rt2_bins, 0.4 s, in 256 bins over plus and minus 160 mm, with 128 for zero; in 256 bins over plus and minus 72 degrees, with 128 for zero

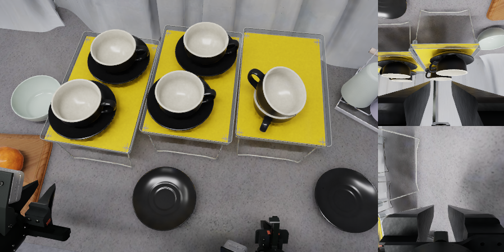R 226 -157 83, 73 -3 -69, -69 1 -73, 22. L 276 241 259, 80 -16 -57, 20 98 0, 29. Camera 149 -9 752, 43 1 -90, -2 -100 -2

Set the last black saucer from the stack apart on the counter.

0 125 74 123 128 128 84 192 128 128 128 128 128 128 171
